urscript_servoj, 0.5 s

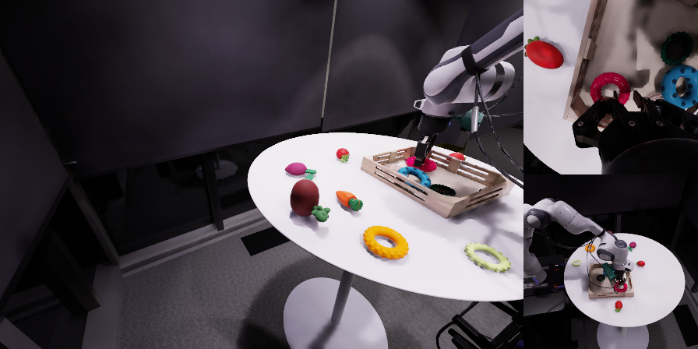R joints -9 30 -13 -105 8 133 -40, 606 -228 37, -1 1 -100, -26 97 1, 41. Camera 275 565 378, 77 -40 -49, -47 -88 -3
servoj([-0.1503, 0.5215, -0.2322, -1.8324, 0.1394, 2.3282, -0.6934])
rq_move(136)

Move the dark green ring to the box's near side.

servoj([-0.0219, 0.1793, -0.2771, -2.2026, 0.0412, 2.3691, -0.4008])
rq_move(137)
